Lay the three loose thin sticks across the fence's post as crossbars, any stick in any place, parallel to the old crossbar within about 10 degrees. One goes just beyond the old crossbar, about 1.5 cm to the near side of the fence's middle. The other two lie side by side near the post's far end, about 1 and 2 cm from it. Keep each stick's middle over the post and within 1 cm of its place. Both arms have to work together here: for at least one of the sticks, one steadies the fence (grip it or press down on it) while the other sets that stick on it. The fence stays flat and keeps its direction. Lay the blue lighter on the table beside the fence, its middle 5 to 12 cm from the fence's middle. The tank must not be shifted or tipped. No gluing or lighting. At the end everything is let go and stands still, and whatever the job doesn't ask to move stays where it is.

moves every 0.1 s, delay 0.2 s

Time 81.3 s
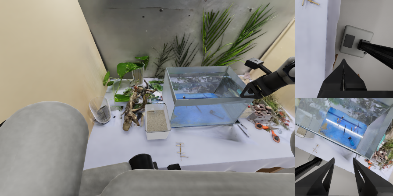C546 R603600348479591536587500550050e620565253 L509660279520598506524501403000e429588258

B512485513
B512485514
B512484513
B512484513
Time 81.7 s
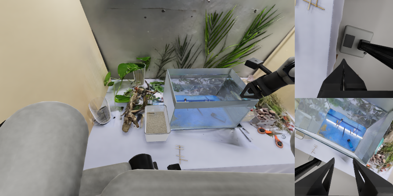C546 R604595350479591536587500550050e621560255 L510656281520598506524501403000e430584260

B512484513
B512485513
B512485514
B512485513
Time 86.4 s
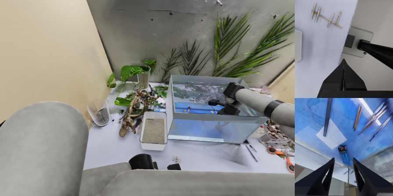C546 R606657348501599484583509556050e600565285 L511658280520598506524501403000e430586259

R503500501
R503500501
R503500501
R503500501
R502500500
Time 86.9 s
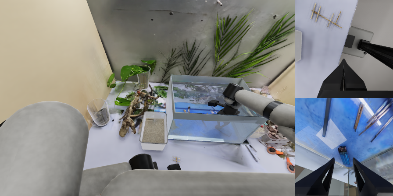C546 R606658348501599484583509556050e600565285 L511658280520598506524501403000e430586259

hold
hold
hold
R500503500
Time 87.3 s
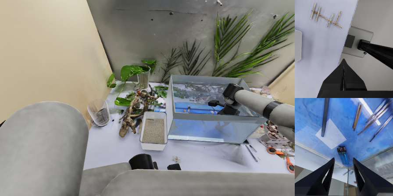C546 R606658348502599484583508556050e599565285 L511658280520598506524501403000e430586259

R500506500
R499506500500501501500
R498506500
R499506500500502500500
R499506500
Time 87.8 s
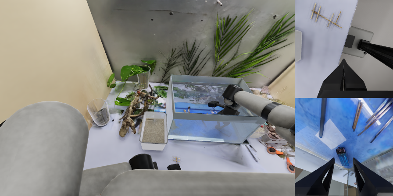C546 R606660348501599484583508555050e599567285 L511658280520598506524501403000e430586259

R498507499
R499507500
R499506500500501500500
R499504499
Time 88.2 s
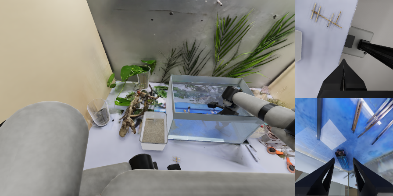C546 R606662349501599484584507554050e597568286 L511658280520598506524501403000e430586259

R499503499
R499502500
R500502500
R499502500
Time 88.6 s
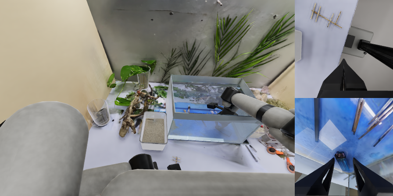C546 R606664349501599484584507553050e596569287 L511658280520598506524501403000e430586259

R499503500
R500503499
R499503499
R499503500
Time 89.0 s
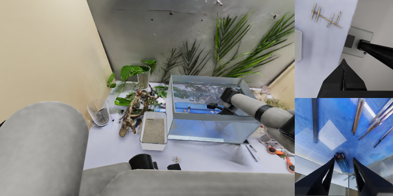C546 R606665349501599484584507553050e595569287 L511658280520598506524501403000e430586259

R500500500
R500500500
hold
R499499499
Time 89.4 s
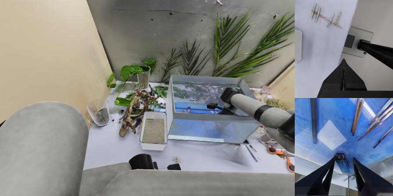C546 R606665349501599485584507553050e595570287 L511658280520598506524501403000e430586259

hold
R499499499500500500468
R498500500500500500468
R498500500500500500482
R500499499500501500493
R501499499500500500493
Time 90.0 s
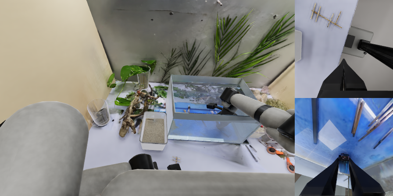C546 R606665349501599485584507553027e595570287 L511658280520598506524501403000e430586259

R499500500500500501493
R500495500
R500489500
R500472500
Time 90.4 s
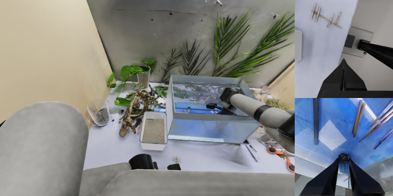C546 R605665349501599485584507554026e595569287 L511658280520598506524501403000e430586259

R500458500
R501442506
R503437506502500500490
R501437505505498502490
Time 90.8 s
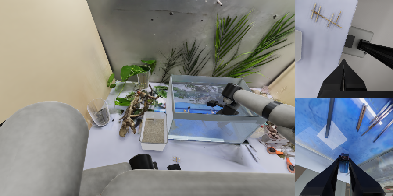C546 R604655348500599484584509554026e601564284 L511658280520598506524501403000e430586259

R502439503508496503490
R504439501510495505490
R505439502512494506490
R506439503513493506490
